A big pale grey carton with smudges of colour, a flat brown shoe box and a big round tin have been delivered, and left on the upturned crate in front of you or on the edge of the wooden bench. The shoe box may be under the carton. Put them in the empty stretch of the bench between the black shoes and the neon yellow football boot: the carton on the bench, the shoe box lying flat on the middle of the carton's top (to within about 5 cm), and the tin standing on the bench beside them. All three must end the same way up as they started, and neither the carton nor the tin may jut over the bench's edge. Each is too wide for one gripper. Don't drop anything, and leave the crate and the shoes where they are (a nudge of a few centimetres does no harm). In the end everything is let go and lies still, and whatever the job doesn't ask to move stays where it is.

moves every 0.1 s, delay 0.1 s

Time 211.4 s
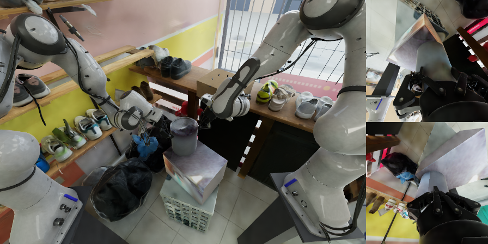C543 R521667413458591502515509402000e604521380 L482669408555583510485498599088e386535374

R441459495503499510500 L554447506505501489500
R442457493502499510500 L555445504505501489500
R442455490501499510500 L554442501504501489500
R442455487501499510500 L554443499504502489500
R442455485500498509500 L554443498504502489500
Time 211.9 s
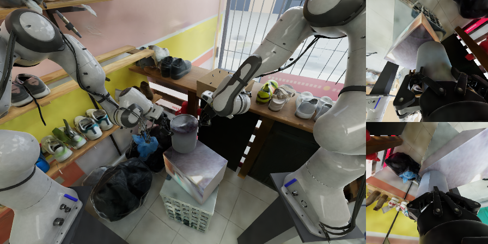C543 R521663416458591505514512402000e605519378 L482665411555583512484496599088e386532372

R444459482500498509500 L556448495504503489500
R447463479500498509500 L559451492504503489500
R455468472500498509500 L567455485504503489500
R462471466500498509500 L574457479504503489500
R475473457500498509500 L587457469504502489500
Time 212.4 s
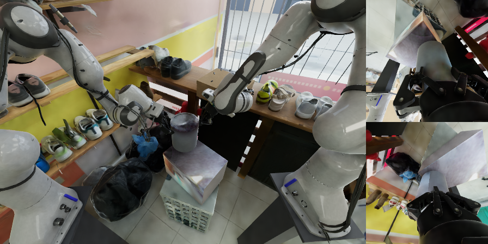C543 R523660413458591505514512402000e607516376 L484662409555583512484497599088e388529370

R485474450501498510500 L597456462505502488500
R494474442501497510500 L606455454506501488500
R500474437502495510500 L612455449506501488500
R497474440503494510500 L608455453506501488500
R492473445503494511500 L602454458506501487500
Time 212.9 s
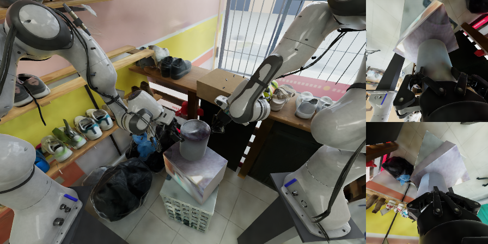C543 R539662397459591503511508401000e614513374 L500661393555583510484498599088e401527366

R500500500500500500500 L500500500500500500500
R500500500500500500500 L500500500500500500500
R503502494 L498500502
R508504493 L504497496
R508503494 L504497496
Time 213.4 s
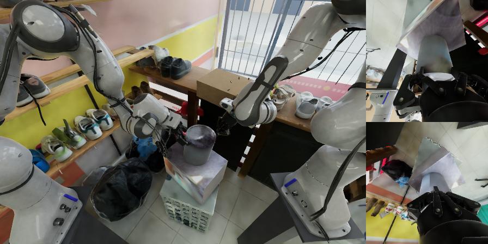C543 R543663396460592503511507401000e616512373 L505660388556582511484498599088e408526363

R507503494 L503497496
R507503495 L503497496
R507502496 L503497496
R506502498 L502498497
R504501500 L500499497
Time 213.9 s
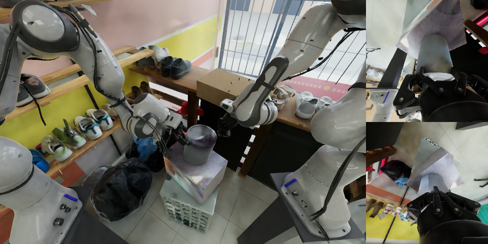C543 R544664394461592502511506401000e616512373 L506660388556582511484498599088e408526362

R503500501 L499500498
R502500502 L498501499
L497502499
L497502499
L497502499
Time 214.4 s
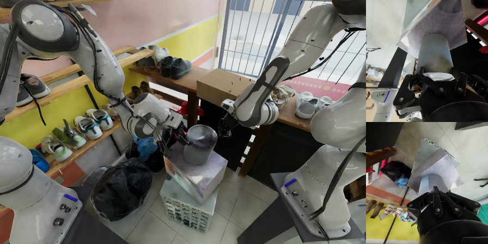C543 R545664394461592502510506401000e617512373 L507659388557582511484498599088e408526362

L497502499
L498501499
L499501500
hold
hold
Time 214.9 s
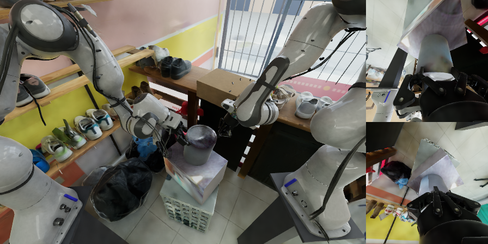C543 R545664394461592502510506401000e617512373 L506659387556582510484498599088e408526363

hold
R497499501 L497503501
R494499501 L493505503
R490500503 L489508504
R487500504 L486510505
R484501505 L484511505
R484502505 L484511504
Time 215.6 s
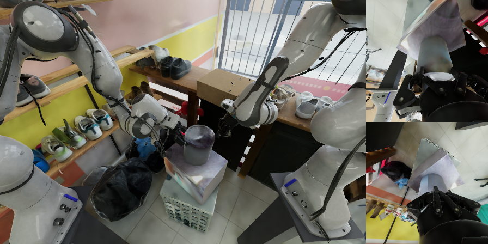C543 R544664395461592502510506401000e616512373 L503661389556582510485499599088e406527364

R487503504 L489508502
R492504503 L490508500
R496505503 L489507500
R498506504 L488508500
R500507504 L488509501
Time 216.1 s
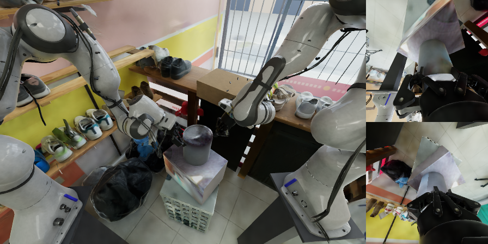C543 R542664395461592502510507401000e615513373 L500663389556582509486499599088e404529366

R500507504 L488510503
R501508504 L489511505
R500507504 L489511506
R499506504 L489509508
R497505504 L490507508
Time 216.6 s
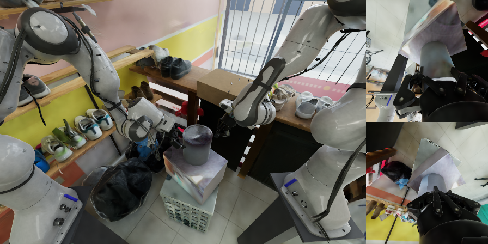C543 R544665395461592502509505401000e615513374 L499666387557582508487500599088e403531368

R497504504 L490505509502498500500
R496503504 L491504510502497500500
R497503503 L491504510502497500500
R497502502 L491504510502497501500
R498501501 L491504508
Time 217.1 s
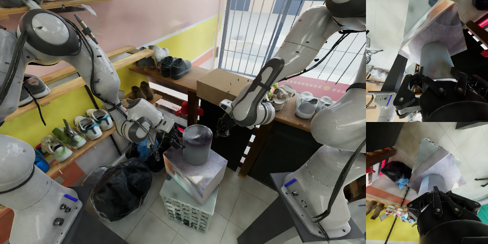C543 R543666396461592502509506401000e615514375 L498666388557582508486499599088e403531368

L494503505
L497501502
hold
hold
hold
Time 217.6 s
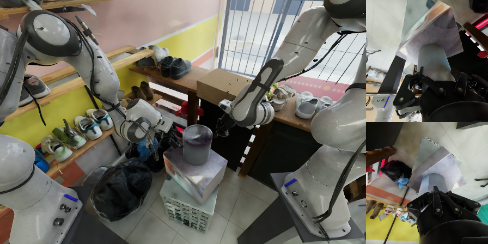C543 R543666397461592502510506401000e615515376 L496667390557582510485498599088e403532369

hold
hold
hold
L499499502
L499499502
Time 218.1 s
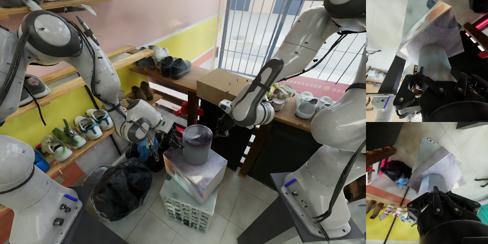C543 R543666397461592502510506401000e615515376 L497668389556582510485498599088e404532368

L499498502
L500498501
hold
hold
hold
hold
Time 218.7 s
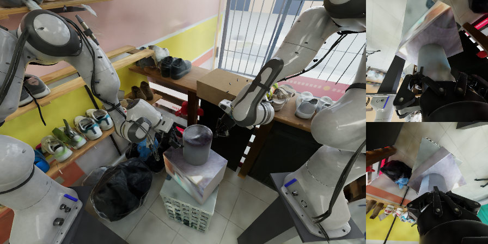C543 R543666397461592502510506401000e615515376 L497667390556582511484498599088e403531368

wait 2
R499502497501500501500 L503506501498503499500
R497503495502500502500 L506510503498505499500
R496505493502500503500 L508513505498506498500
R496506492 L508511505498505497500
R493506493 L510510505498503497500
R491505495 L512508503498502497500
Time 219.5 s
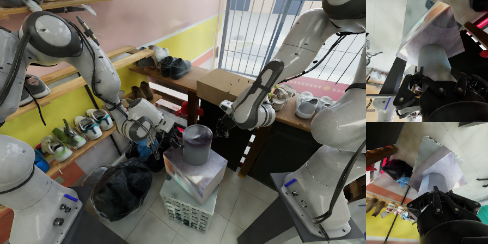C543 R542666396459591504510508401000e615515376 L497669390556583508488498599088e403532369

R489504496 L514506502498502497500
R487504498 L516504501499502497500
R487504499 L517504501499502497500
R488504500 L516504501499502498500
R490505501 L513505501499502498500
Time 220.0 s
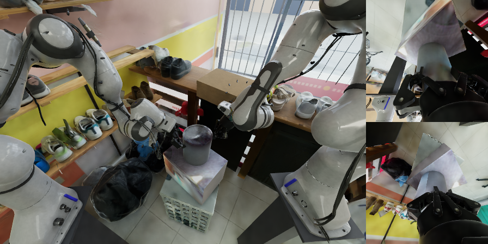C543 R540666394459591504511509401000e613516377 L500669391557582508488499599088e403534370

R492504501 L510505501
R491504501 L510505500
R491504501 L509505500
R491504501 L509505500
R491503501 L509505499
R491503500 L508504498
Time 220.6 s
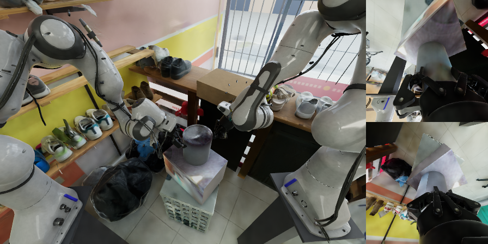C543 R540667395459591504511509401000e612516377 L501670392557582507488499599088e404535370

R491502500 L508503497
R491501500 L508502497
R491501499 L508501497
R491500499 L508501496
R491500499 L508501496
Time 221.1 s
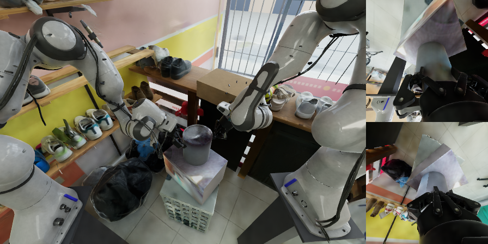C543 R540667395460591504509508401000e611517377 L501670392557582507489499599088e404536371

R491499499 L508500496
R491499499 L508500496
R491499499 L508500496
R491499499 L508500496
R477493498501498504500 L521490499500501495500
R463488498501497507500 L535480502501502492500
R459482500502497508500 L539472504503501490500
R456477501503497508500 L543465506504501489500
R455467503504497509500 L545453507505501486500
R454457504505498509500 L546441507506502483500
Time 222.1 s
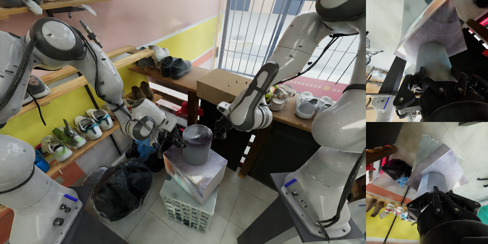C543 R540667395460591504509508401000e612516377 L501670392558582507489500599088e402536371

R449452509505499509500 L543436512506502481500
R445449513504499509500 L541434514505502479500
R436453522503499508500 L534440521505503479500
R428458530502499508500 L529446527504503478500
R422463538502499507500 L523452534504503479500
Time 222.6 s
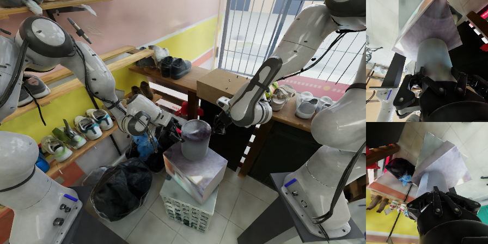C543 R536661400457590507507511401000e613514374 L498665398563577507490499600088e392538374

R500500500500500500500 L500500500500500500500
R500500500 L500500500
R492495501 L493507497500499503500
R492495500 L494505494499499503500
R493496499 L495503494
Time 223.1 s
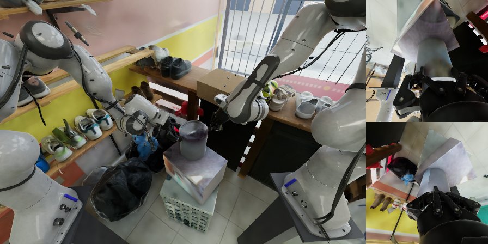C543 R535660403457590508505512401000e613514374 L496666400565576506491500600088e387540376

R494496499 L496502494
R494496498 L496502494
R500496499 L490502493
R506496500 L485501492
R507502499 L485504492
R507507499 L486506494
R506511498499497499500 L487507497
R506510498499497499500 L489505499
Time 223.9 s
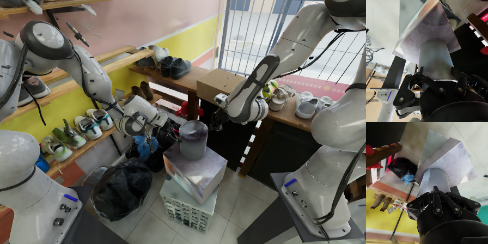C543 R535660404457590508505511401000e613514374 L495668398564577505491501600088e388541376

R505512498499496499500 L490505500501500501500
R505513497498496499500 L492505500
R505514497498496499500 L492506501
R505515497498496499500 L492506502
R505515497498496498500 L493506502
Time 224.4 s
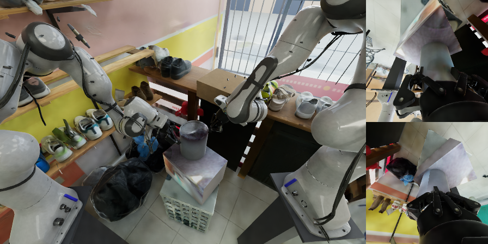C543 R535663404457590507506510401000e613516376 L494670397563577504492501600088e388541377

R505512497499496498500 L494504504
R505508498499496499500 L494503504
R505505498499496499500 L494501505
R505504498500496499500 L494501506
R505504498500496499500 L494500506
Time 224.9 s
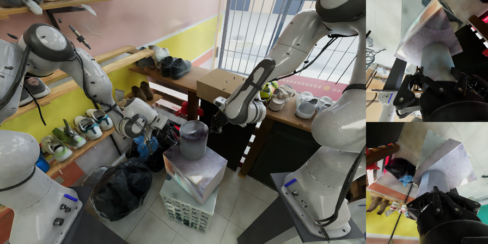C543 R535666404457590506506509401000e612518378 L493671397563578504492502600088e388542377

R505504498500497499500 L494500506
R505504498 L495500505
R505503498 L497499503
R504502499 L498499500
R504500500 L500499499
